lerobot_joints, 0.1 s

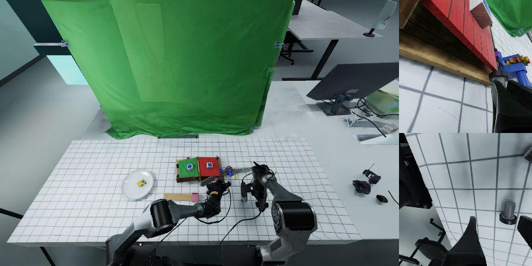R joints 2 96 -51 -14 62 -77, 210 -325 59, -29 -18 -94, 95 -11 -28, 59. L joints -67 132 -81 -81 -43 4, 337 -143 39, 83 -29 -48, 11 -76 64, 13. Camera -58 -43 899, 65 2 -76, 2 -100 -1
{"right_j1.pos": 2.1, "right_j2.pos": 96.2, "right_j3.pos": -50.5, "right_j4.pos": -14.5, "right_j5.pos": 61.6, "right_j6.pos": -77.4, "right_grip.pos": 60, "left_j1.pos": -67.3, "left_j2.pos": 131.6, "left_j3.pos": -80.9, "left_j4.pos": -80.5, "left_j5.pos": -42.8, "left_j6.pos": 3.7, "left_grip.pos": 13}

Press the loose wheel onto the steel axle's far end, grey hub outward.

{"right_j1.pos": -6.8, "right_j2.pos": 96.0, "right_j3.pos": -52.3, "right_j4.pos": -5.3, "right_j5.pos": 60.0, "right_j6.pos": -91.6, "right_grip.pos": 60, "left_j1.pos": -67.3, "left_j2.pos": 131.6, "left_j3.pos": -80.9, "left_j4.pos": -80.5, "left_j5.pos": -42.8, "left_j6.pos": 3.7, "left_grip.pos": 0}
